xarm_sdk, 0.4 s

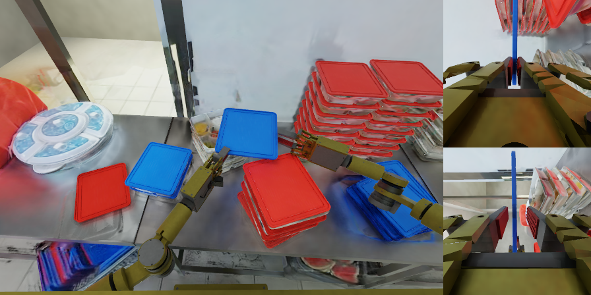R 572 -215 277, 51 86 -1, -1 0 -100, 31. L 498 -15 282, 87 -50 0, 0 -1 -100, 7. Base. Head 0 49. Camera 64 0 810, 65 -1 -76, -1 -100 0
right.set_servo_cartesian([572.2, -215.5, 277.4, -90.5, 0.3, -30.4])
right.set_gripper_position(317)
left.set_servo_cartesian([498.4, -15.0, 281.6, -90.0, -0.4, -119.9])
left.set_gripper_position(72)
base.move(0.0, 0.0, 0.0)
head.move(0.0, 49.3)

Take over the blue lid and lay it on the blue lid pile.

right.set_servo_cartesian([573.8, -196.3, 280.1, -90.3, 0.3, -30.0])
right.set_gripper_position(0)
left.set_servo_cartesian([498.3, -15.2, 281.5, -89.9, -0.5, -119.9])
left.set_gripper_position(0)
head.move(0.0, 49.2)
